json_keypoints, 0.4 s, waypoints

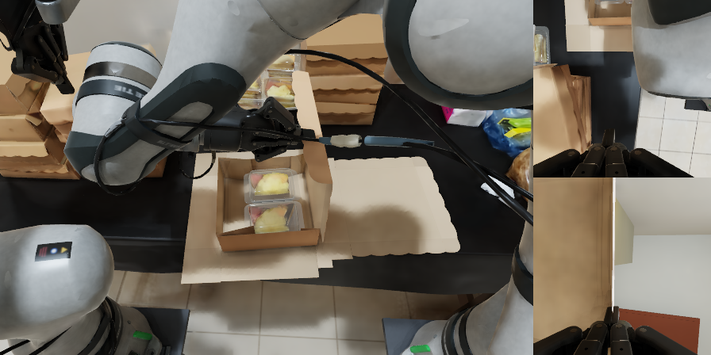R 294 -42 305, 10 -97 -22, 4 -21 98, 3. L 324 357 381, -1 0 -100, -100 -8 1, 0. Camera -101 -5 724, 59 5 -81, 5 -100 -3
{"right": {"points": [282.2, 75.1, 331.2, 293.2, -39.1, 294.3, 294.2, -43.9, 316.5]}, "left": {"points": [325.0, 356.8, 501.2, 314.1, 355.9, 381.3, 334.0, 357.5, 381.2]}}

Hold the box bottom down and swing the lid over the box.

{"right": {"points": [285.0, 85.9, 324.0, 295.5, -30.5, 294.9, 295.6, -33.7, 314.6]}, "left": {"points": [324.8, 355.1, 501.9, 313.9, 354.9, 382.0, 333.9, 356.5, 381.8]}}
